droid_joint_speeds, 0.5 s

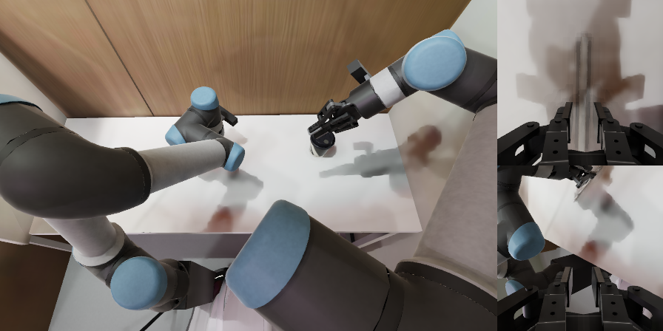R joints -217 -104 104 -54 -61 -56, 348 -193 342, -13 70 -71, 12 -70 -71, 20. L joints -212 -74 122 -138 -90 9, 477 107 36, 1 -1 -100, -66 -75 0, 20. Camera -14 -31 869, 45 2 -89, 0 -100 -2

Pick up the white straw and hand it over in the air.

[0.00, 0.00, 0.00, 0.00, 0.00, 0.00, 0.76, 0.00, 0.01, 0.01, -0.02, 0.00, 0.00, 0.76]
